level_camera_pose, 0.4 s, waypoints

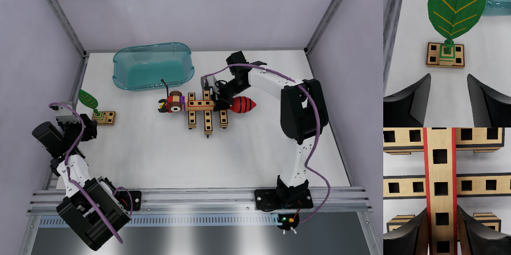R 88 796 531, -68 73 -2, -2 1 100, 31. L -394 749 427, 2 33 94, 100 -9 2, 51. Camera 872, -1 88 48, 100 1 0
R522699383432573498498501600031 L401687357502533594600491502051

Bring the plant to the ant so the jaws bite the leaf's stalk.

R522699383432573498498501600017 L401697358500526597600500500052
